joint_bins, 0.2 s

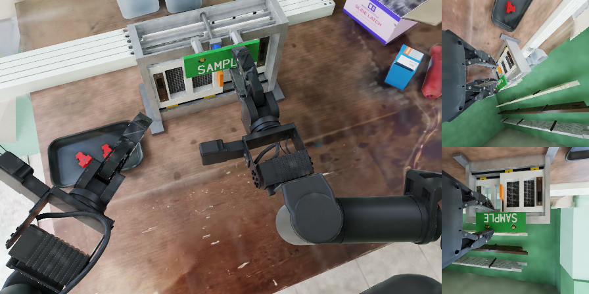R joints -34 -34 70 -116 61 75 11, 583 -138 244, 100 -5 0, 0 0 100, 58. L joints -30 67 -51 -134 125 -11 19, 487 79 258, 75 -62 -24, -9 -46 88, 47. Camera 155 50 783, 42 -15 -89, -34 -94 0

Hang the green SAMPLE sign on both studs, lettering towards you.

131 131 121 132 131 121 130 39 128 128 128 128 128 128 128 114
